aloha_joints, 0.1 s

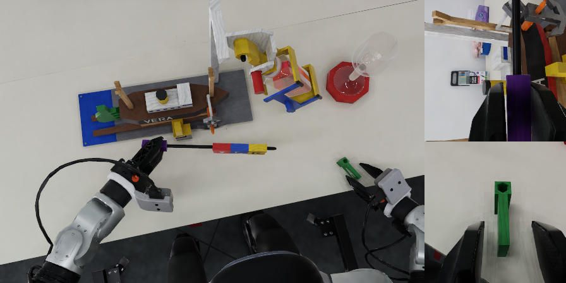R joints 29 -34 -26 -2 23 -3 53, 175 -278 25, 76 42 -49, 48 -87 1, 34. L joints -15 80 -27 -23 12 -14 -1, 288 107 150, 65 -71 -28, -36 4 -93, 15. Camera 142 39 844, 19 -4 -98, -19 -98 0
[-0.260, 1.389, -0.466, -0.400, 0.209, -0.242, -0.017, 0.18, 0.499, -0.599, -0.462, -0.031, 0.404, -0.047, 0.929, 0.41]

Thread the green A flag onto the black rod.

[-0.260, 1.389, -0.466, -0.400, 0.209, -0.242, -0.017, 0.00, 0.472, -0.587, -0.425, -0.042, 0.389, -0.020, 0.896, 0.43]
